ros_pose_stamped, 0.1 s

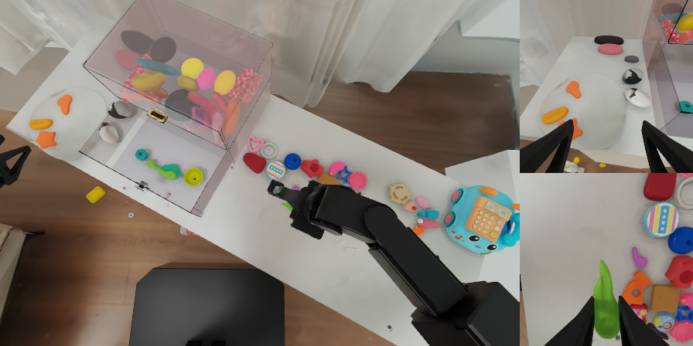R 395 -283 119, 9 21 -97, 91 -40 0, 22. L 522 373 163, 83 -31 -46, -35 -94 0, 68. Camera 339 -188 686, 24 0 -97, 2 -100 1
right_pose: {position: {x: 0.3954, y: -0.2832, z: 0.1187}, orientation: {x: -0.832, y: -0.543, z: -0.097, w: 0.063}}
right_gripper: {position: 0.0225}
left_pose: {position: {x: 0.5217, y: 0.3726, z: 0.1634}, orientation: {x: 0.841, y: -0.151, z: 0.512, w: 0.093}}
left_gripper: {position: 0.0683}

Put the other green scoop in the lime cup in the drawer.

right_pose: {position: {x: 0.3903, y: -0.2119, z: 0.1429}, orientation: {x: -0.826, y: -0.548, z: -0.108, w: 0.072}}
right_gripper: {position: 0.0169}
left_pose: {position: {x: 0.5218, y: 0.3726, z: 0.1632}, orientation: {x: 0.841, y: -0.151, z: 0.511, w: 0.093}}
left_gripper: {position: 0.0692}
